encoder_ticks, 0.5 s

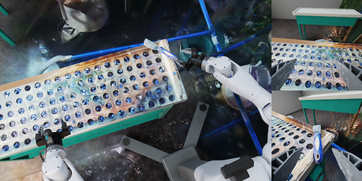R joints -51 -50 44 -81 58 29 6, 612 -110 94, 71 52 -48, 52 -84 -14, 64. L joints 73 5 -70 -74 -83 30 -22, 502 584 264, 82 -1 -57, -2 -100 0, 83. Camera 251 293 1465, 20 -8 -98, -39 -92 0
1472,1475,2547,1131,2709,2375,2120,64,2883,2109,1256,1204,1099,2393,1795,83

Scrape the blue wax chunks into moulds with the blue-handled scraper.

1476,1464,2542,1143,2704,2371,2124,64,2885,2102,1244,1216,1113,2399,1785,83
